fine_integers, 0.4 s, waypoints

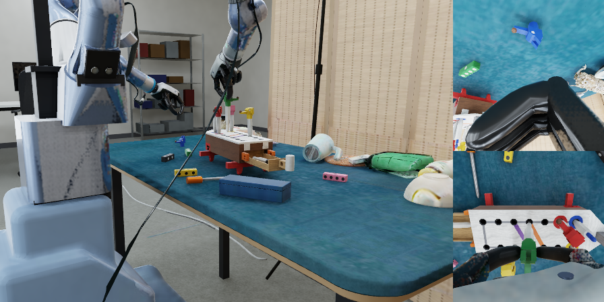R 410 19 209, 0 0 -100, 13 99 0, 15, tips -5 98 111, -22 109 141, -25 79 89, -39 79 74, -58 82 68. L 454 441 134, 38 -56 -74, 84 54 3, 29, tips 3 95 122, 24 119 144, 24 77 86, 39 75 74, 56 75 66. Camera -234 -966 266, 54 82 -18, 84 -55 0
40999,1903,20909,-2049,-31343,25,1529,-518,9831,11107,-2203,10932,14119,-2468,7900,8855,-3901,7909,7371,-5756,8221,6806,45434,44077,13352,11848,21397,-4247,2941,346,9493,12187,2386,11910,14408,2418,7740,8646,3948,7490,7430,5620,7520,6579

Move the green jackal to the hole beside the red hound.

40996,1905,20401,-2015,-31370,55,0,-520,9827,11116,-2204,10933,14120,-2468,7900,8855,-3901,7909,7371,-5756,8221,6805,45223,44606,8930,5535,23385,-2578,3629,328,9544,12119,2385,11841,14389,2415,7740,8639,3948,7490,7430,5619,7520,6578
